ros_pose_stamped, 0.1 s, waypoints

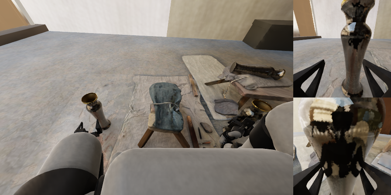R 432 -589 154, 68 -73 7, -74 -68 2, 74. L 402 413 170, 96 22 19, 22 -97 1, 90. Base. Camera 64 60 743, 70 0 -71, 0 -100 1
right_pose: {position: {x: 0.4322, y: -0.5888, z: 0.1541}, orientation: {x: 0.627, y: -0.269, z: 0.668, w: 0.299}}
right_gripper: {position: 0.0738}
left_pose: {position: {x: 0.4019, y: 0.4135, z: 0.1697}, orientation: {x: -0.633, y: -0.075, z: -0.766, w: 0.084}}
left_gripper: {position: 0.0896}
base: {forward: 0.0000, left: 0.0000, turn_left: 0.000}

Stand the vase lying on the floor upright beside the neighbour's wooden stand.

right_pose: {position: {x: 0.4364, y: -0.5897, z: 0.1539}, orientation: {x: 0.622, y: -0.264, z: 0.674, w: 0.299}}
right_gripper: {position: 0.0338}
left_pose: {position: {x: 0.4020, y: 0.4134, z: 0.1707}, orientation: {x: -0.631, y: -0.075, z: -0.768, w: 0.084}}
left_gripper: {position: 0.0898}
